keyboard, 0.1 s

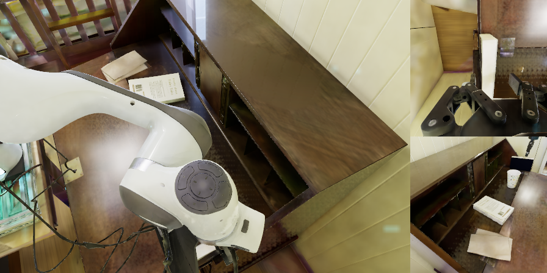R 31 649 147, 10 99 5, -44 0 90, 64. Camera 778, 0 84 55, 100 0 0

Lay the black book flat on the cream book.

> x1
